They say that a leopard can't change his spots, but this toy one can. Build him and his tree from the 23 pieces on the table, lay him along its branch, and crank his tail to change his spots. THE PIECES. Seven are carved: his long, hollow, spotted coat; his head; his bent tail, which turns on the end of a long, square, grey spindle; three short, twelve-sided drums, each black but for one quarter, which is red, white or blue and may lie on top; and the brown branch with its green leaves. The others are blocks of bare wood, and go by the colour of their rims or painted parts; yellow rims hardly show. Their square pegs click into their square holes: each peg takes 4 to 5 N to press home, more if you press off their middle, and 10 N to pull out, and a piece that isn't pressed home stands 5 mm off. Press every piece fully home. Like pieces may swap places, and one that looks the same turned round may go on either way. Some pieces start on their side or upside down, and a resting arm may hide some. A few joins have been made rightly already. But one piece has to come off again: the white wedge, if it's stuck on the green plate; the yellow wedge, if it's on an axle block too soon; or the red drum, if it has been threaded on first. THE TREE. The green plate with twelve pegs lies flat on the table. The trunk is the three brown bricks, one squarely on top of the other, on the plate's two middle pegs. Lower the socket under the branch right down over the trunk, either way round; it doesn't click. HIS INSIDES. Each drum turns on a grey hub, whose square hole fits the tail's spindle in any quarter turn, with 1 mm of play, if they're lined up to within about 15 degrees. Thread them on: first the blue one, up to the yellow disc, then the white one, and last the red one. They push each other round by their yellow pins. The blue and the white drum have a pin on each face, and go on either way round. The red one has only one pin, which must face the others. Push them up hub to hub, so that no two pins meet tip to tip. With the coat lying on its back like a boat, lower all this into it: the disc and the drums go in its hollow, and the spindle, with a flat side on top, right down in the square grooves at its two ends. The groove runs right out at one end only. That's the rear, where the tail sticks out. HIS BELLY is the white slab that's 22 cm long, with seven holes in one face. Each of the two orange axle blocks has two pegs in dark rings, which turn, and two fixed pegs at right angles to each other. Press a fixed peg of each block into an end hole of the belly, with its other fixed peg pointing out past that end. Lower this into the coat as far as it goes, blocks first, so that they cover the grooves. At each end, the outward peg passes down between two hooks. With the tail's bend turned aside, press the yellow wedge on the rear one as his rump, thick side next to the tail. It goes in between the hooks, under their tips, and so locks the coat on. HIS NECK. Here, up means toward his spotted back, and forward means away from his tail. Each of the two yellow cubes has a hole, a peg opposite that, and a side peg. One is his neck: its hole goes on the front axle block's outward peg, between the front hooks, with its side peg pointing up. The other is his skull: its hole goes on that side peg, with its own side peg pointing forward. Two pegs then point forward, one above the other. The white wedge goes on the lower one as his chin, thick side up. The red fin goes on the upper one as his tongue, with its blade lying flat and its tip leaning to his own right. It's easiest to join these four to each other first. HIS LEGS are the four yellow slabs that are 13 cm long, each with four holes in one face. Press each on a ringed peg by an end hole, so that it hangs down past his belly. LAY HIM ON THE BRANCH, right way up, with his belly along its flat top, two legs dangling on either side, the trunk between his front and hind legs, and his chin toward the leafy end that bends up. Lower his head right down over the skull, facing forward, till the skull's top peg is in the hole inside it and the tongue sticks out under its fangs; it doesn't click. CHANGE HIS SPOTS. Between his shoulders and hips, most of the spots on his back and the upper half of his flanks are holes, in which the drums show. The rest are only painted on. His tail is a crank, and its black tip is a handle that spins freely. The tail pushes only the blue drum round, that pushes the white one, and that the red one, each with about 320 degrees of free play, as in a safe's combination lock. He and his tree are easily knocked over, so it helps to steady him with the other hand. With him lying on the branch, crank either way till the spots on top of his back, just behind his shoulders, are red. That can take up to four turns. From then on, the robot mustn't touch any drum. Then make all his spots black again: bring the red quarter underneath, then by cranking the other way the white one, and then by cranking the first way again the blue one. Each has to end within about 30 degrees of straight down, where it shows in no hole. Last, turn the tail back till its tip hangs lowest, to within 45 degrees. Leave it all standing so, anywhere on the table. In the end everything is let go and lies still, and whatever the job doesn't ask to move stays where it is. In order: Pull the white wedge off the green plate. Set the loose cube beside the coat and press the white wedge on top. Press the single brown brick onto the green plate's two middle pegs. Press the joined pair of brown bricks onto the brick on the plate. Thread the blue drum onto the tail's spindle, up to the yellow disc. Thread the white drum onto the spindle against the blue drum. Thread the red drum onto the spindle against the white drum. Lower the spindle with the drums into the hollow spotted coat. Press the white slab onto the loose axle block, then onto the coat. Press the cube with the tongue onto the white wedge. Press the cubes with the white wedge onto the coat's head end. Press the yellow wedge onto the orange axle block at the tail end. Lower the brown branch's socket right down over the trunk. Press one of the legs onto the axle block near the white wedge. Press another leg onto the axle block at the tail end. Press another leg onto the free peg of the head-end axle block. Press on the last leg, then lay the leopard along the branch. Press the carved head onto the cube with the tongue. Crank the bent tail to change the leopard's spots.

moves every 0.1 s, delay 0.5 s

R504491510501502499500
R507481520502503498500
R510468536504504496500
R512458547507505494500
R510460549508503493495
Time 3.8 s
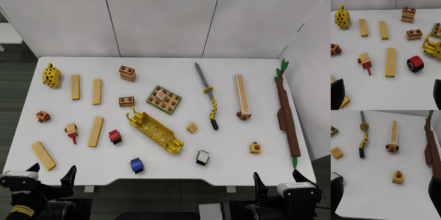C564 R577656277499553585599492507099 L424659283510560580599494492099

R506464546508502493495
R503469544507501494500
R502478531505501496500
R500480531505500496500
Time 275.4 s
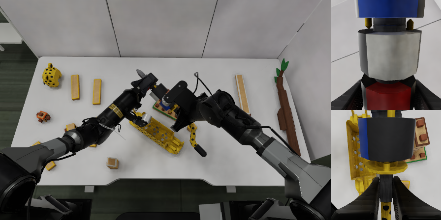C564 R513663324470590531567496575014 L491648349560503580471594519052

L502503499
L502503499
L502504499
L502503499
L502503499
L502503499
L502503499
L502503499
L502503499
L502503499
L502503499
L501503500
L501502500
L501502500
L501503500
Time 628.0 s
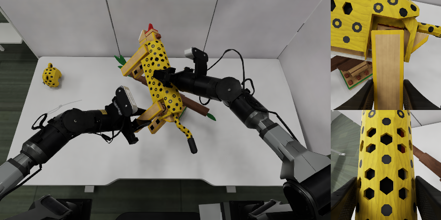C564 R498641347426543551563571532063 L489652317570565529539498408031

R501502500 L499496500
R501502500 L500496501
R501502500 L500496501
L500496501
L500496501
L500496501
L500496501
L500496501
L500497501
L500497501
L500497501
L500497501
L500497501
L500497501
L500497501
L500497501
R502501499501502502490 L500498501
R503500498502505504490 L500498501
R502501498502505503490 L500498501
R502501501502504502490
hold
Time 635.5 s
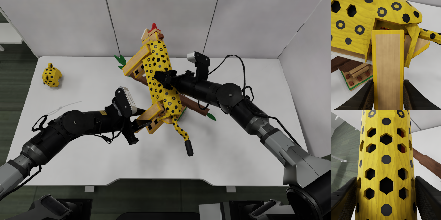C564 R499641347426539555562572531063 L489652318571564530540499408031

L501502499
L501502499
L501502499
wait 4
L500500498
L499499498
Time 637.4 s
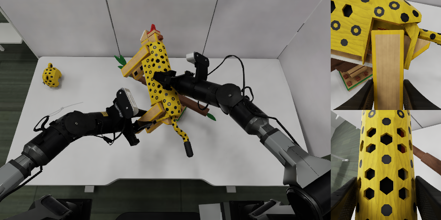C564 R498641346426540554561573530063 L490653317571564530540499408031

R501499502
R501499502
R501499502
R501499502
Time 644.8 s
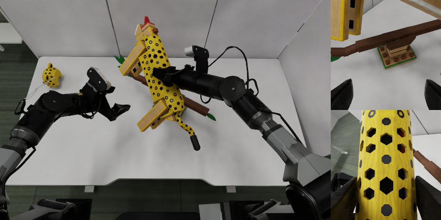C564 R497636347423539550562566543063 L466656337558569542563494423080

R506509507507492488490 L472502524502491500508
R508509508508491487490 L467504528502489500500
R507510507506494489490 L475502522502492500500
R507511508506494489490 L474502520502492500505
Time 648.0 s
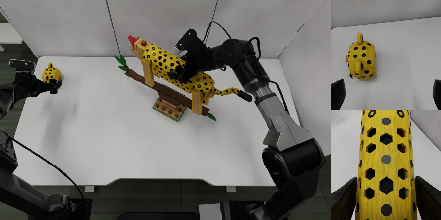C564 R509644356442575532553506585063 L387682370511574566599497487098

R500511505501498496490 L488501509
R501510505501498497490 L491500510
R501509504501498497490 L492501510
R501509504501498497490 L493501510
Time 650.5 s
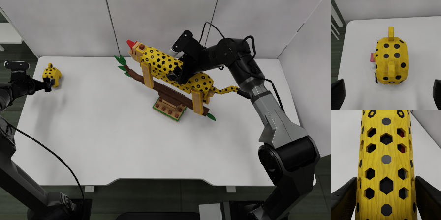C564 R508646356444577530551504586063 L375692377506574567600497495098

R501503501 L498494503
R501503501 L498495503
R501503501 L498495503
R501502502 L498495503
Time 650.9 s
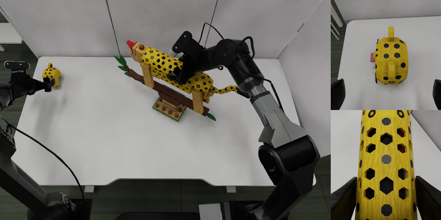C564 R508647356444577530550502586063 L375692377506574567600497495098

R500502502 L498495503
R500502501 L498495503
R500502501 L498496502
R501501501 L499497502
R501502501 L499497502
R501502501 L499497502
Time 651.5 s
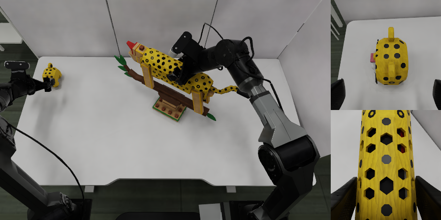C564 R508648356445578530550502587063 L375692377506574567600497495098

R500502501 L499505512502500500500
R499502500 L499512522503500500500
R499503501 L499517526503500500500
R500504502 L502518525
R500504501 L502514521502500500500
R501504501 L502509516
R500504501 L501507513
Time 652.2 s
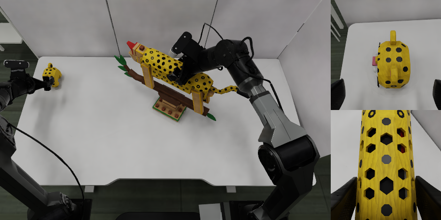C564 R508648357445578530550502587063 L374693379505573568600498495098

R500503501 L501506511
R500503501 L501505510
R500503501 L501505509
R500504501 L502504508
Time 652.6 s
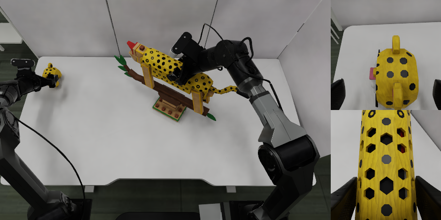C564 R508648357445578531550502586063 L375699387505572569600497495098

R500504501 L502504508
R500504501 L502504508
R500503501 L501503507
R500502501 L501501505501501499460
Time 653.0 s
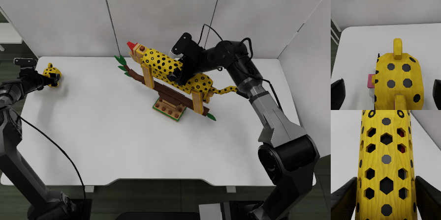C564 R508649357445578531550502586063 L374702390505572569600498495098

L501499503501500499460
R499502500 L501498502501500500460
L501498502501500500460
L501498501500500500460
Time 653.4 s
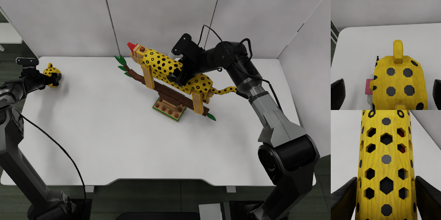C564 R508650357445578531550501586063 L375704392505572569600498495098

L501499501500500500460
L501499501500500500460
L501498501
L502498501
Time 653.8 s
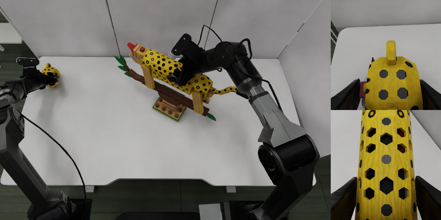C564 R508650357445578531550501587063 L374704392505572570600498495062

L502498501
L502498501
L502498501
L502498501
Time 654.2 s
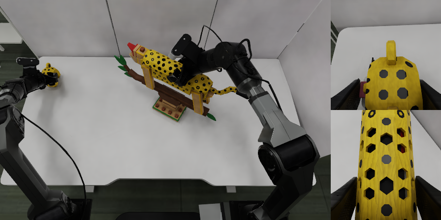C564 R508650357445578531550501586063 L374704392505572570600498496061

L502498501
L501498501
L501499501
hold
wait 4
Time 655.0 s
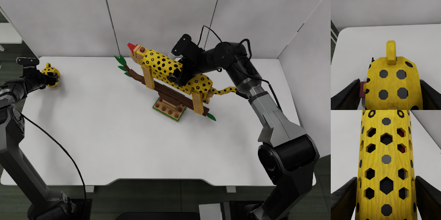C564 R508650357445578531550501586063 L374704392505572570600498496061

R499501500500499500490
R498502500
R499504499
R500504499
R500505500
R500504500
R500504500
R500505500
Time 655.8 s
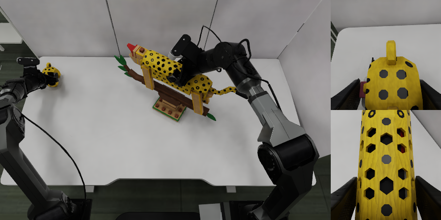C564 R508651357445578530550501587063 L375704392505572570600498496061

R500506500
R500506500
R500505500
R500505500
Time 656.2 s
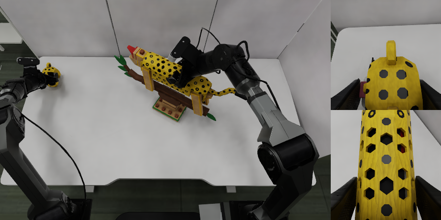C564 R508653357445578530549502587063 L375704392505572570600498496061

R500506500
R500505500
R499505500
R499505500
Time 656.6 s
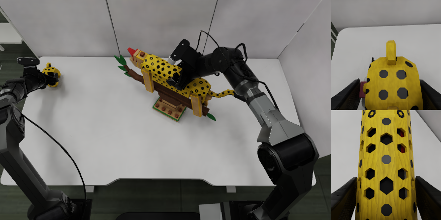C564 R508656357445578530549502587063 L375704392505572570600498496061

R499506500
R499505499
R499506499
R499506499
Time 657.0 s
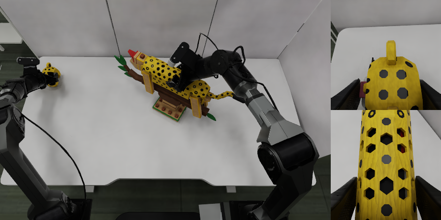C564 R508658357445578530549502587063 L375704393505572570600498496061

R499506499
R499507499
R499508500
R499508500
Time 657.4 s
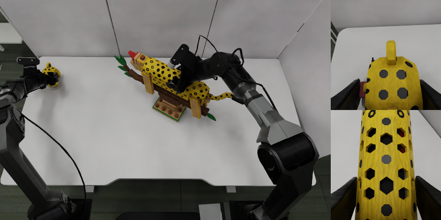C564 R508660357445578530550501587063 L375704393505572570600498496061

R499508499
R499508499
R499508499
R499508499
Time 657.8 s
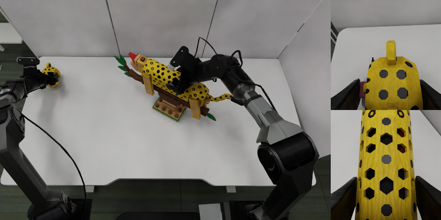C564 R508663357445578530550501587063 L375704393505572570600498496061

R499508499
R499506499
R499506499
R499507499
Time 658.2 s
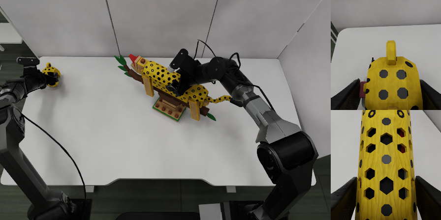C564 R508665357445578530550501587063 L375704393505572570600498496061

R498507499
R498507499
R498506499
R499505499
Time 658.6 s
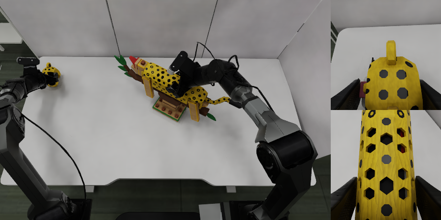C564 R508668357445578530550501587063 L375704393505572570600498496061

R499505498
R499505498
R499505498
R499506498
